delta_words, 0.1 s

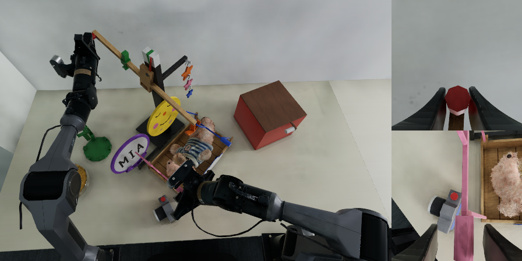R -28 676 161, -48 85 20, 62 17 76, 40. L -329 494 597, -9 -12 99, 13 -99 -11, 18. Camera 895, 2 88 48, 100 -2 0

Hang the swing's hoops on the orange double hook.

R right 2 down 3 tipaway 0 open 1 L tipaway 0 close 18
